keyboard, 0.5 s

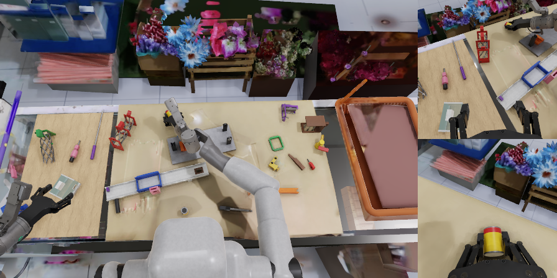R -185 1109 611, -43 50 75, 86 -2 51, 26. L -477 868 199, 28 59 76, 94 -2 -34, 72. Camera 1125, -1 92 40, 100 1 0

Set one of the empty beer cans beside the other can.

R> r35 x26
